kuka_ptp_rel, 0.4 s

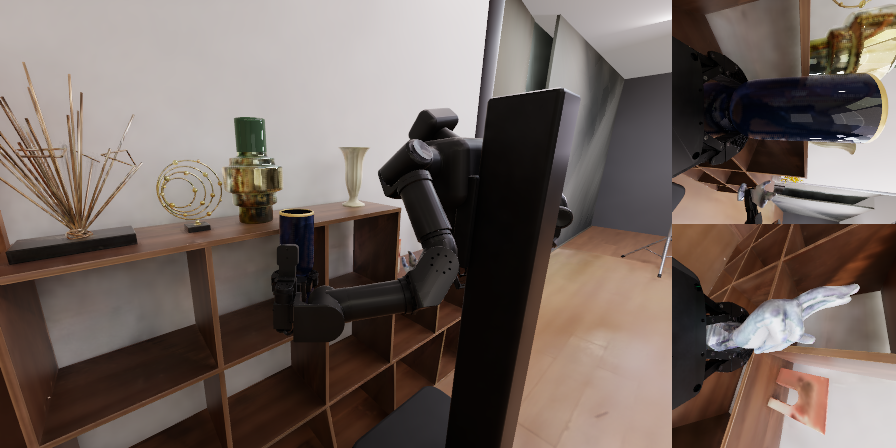R joints 53 -20 20 -106 5 -19 -9, 177 -97 65, 84 33 -43, 37 -93 1, 37. L joints 34 12 59 -94 33 -9 -93, 196 466 266, 79 -61 -10, -61 -79 -2, 75. Camera -498 862 614, 76 -60 -24, -62 -79 0

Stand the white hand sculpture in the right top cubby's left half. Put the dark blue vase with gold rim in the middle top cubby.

R: PTP_REL {A1 -14.57, A2 3.96, A3 7.06, A4 -1.63, A5 2.94, A6 16.31, A7 6.41}
R: GRIP(0.0)
L: PTP_REL {A1 -6.22, A2 1.33, A3 -8.22, A4 19.48, A5 -2.94, A6 -15.62, A7 5.73}
L: GRIP(35.2)
